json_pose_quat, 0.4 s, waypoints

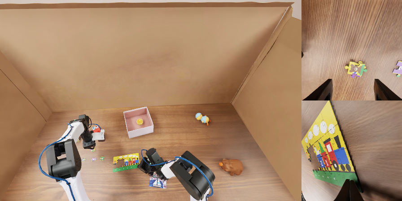R 259 32 14, 26 68 -68, -27 -63 -73, 2. L 397 341 58, 2 2 -100, -96 -27 -2, 46. Camera -47 -32 909, 70 -3 -72, -6 -100 -1
{"right": {"position": [0.259, 0.032, 0.014], "rotation": [0.393, -0.899, 0.180, -0.068], "gripper": 0.002}, "left": {"position": [0.397, 0.341, 0.058], "rotation": [0.012, -0.797, 0.604, -0.001], "gripper": 0.046}}

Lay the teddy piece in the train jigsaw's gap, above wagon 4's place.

{"right": {"position": [0.257, 0.030, 0.010], "rotation": [0.384, -0.902, 0.184, -0.068], "gripper": 0.003}, "left": {"position": [0.391, 0.351, 0.035], "rotation": [-0.005, -0.735, 0.678, 0.007], "gripper": 0.047}}
